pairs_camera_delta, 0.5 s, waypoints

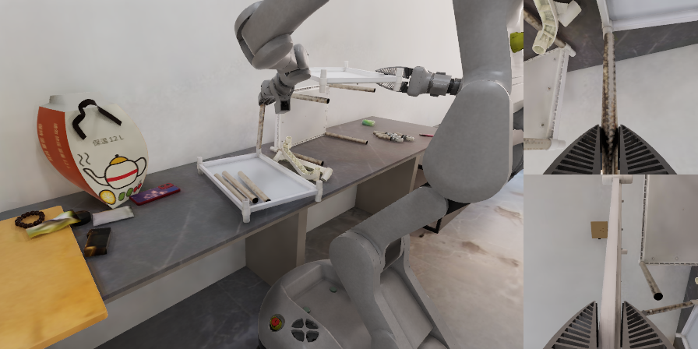R 443 -372 1170, -85 -28 44, -7 90 43, 30. L 8 -291 1246, -31 10 95, -94 12 -32, 21. Camera 503, 0 -92 -39

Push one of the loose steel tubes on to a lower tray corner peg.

R: position x=+0 y=+0 z=+0 rotation rx=+0.0 ry=-0.1 rz=+0.0 grip=-30 | L: position x=+0 y=+2 z=+6 rotation rx=-0.1 ry=+0.1 rz=+0.1 grip=-8
